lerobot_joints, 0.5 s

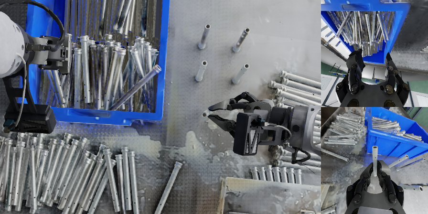R joints 22 -37 -54 -100 -44 -18 -36, 386 -91 93, 12 94 -33, 96 -2 28, 10. L joints -70 -61 65 -106 106 -24 40, 435 200 225, 22 -13 -97, -3 99 -14, 60. Camera 248 -5 968, 16 1 -99, 9 -100 0
{"right_j1.pos": 22.3, "right_j2.pos": -37.0, "right_j3.pos": -54.3, "right_j4.pos": -100.0, "right_j5.pos": -44.1, "right_j6.pos": -18.1, "right_j7.pos": -36.3, "right_grip.pos": 8, "left_j1.pos": -69.9, "left_j2.pos": -60.6, "left_j3.pos": 65.4, "left_j4.pos": -106.5, "left_j5.pos": 105.9, "left_j6.pos": -24.3, "left_j7.pos": 40.3, "left_grip.pos": 50}

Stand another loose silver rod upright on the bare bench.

{"right_j1.pos": 14.7, "right_j2.pos": -37.1, "right_j3.pos": -52.0, "right_j4.pos": -100.3, "right_j5.pos": -33.2, "right_j6.pos": -12.7, "right_j7.pos": -38.0, "right_grip.pos": 0, "left_j1.pos": -69.9, "left_j2.pos": -60.6, "left_j3.pos": 65.4, "left_j4.pos": -106.5, "left_j5.pos": 105.9, "left_j6.pos": -24.3, "left_j7.pos": 40.3, "left_grip.pos": 50}
